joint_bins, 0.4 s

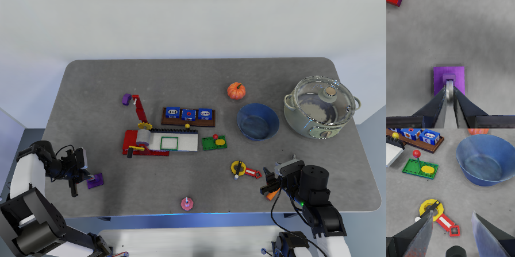R joints 1 35 36 -40 -14 -13, 236 -258 180, 72 25 -64, 34 -94 1, 40. L joints 31 92 61 -62 22 105, 258 379 68, 10 -34 -94, -95 -30 1, 7. Camera -2 3 914, 47 -1 -88, -3 -100 0

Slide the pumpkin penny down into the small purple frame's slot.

128 128 128 128 128 128 118 128 128 126 130 128 128 0
